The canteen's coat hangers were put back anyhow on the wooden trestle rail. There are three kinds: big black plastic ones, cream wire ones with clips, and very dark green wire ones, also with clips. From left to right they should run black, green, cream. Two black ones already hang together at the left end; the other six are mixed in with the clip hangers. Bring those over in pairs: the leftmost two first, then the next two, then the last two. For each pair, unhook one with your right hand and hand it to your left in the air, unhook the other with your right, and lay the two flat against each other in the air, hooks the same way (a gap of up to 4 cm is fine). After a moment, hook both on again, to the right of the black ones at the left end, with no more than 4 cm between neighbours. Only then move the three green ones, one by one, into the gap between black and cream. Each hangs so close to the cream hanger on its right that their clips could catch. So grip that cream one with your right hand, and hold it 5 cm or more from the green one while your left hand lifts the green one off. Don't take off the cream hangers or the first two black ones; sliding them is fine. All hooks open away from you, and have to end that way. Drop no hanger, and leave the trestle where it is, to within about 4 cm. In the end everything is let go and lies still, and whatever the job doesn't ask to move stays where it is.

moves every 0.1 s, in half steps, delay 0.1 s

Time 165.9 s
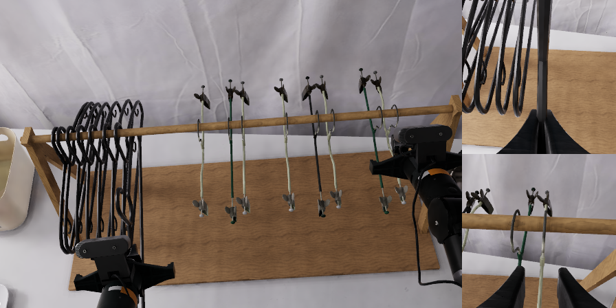C556 R569683374494541591600501507025 L441695331490560579599503510003

L504500552484506497498
L504500546486506497498
L501500542488506495498
L500500544488506497498
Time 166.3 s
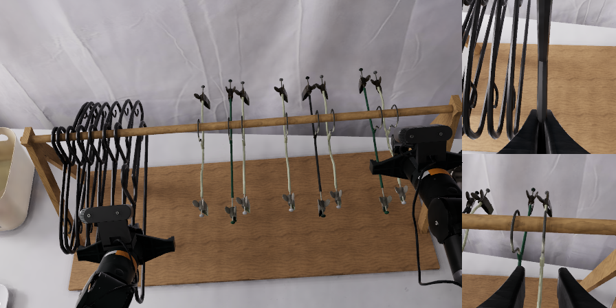C556 R569683374494541591600501507025 L440694340493566575600502507003

L501502536488506497498
L502504522490502497498
L501504516492502497498
L499506514492502497498
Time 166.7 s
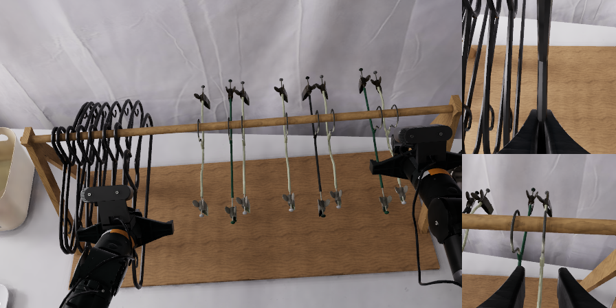C556 R569683374494541591600501507025 L440693345495569572600502505003

L499504516492502497498
L501506516492502497498
L501506514492502497498
L499506514492502497498
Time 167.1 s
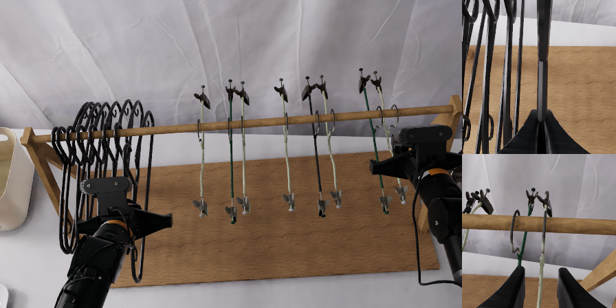C556 R569683374494541591600501507025 L440693348497570571600501504003

L501504510494502497498
L502504506494502499498
L502506500
L502506498
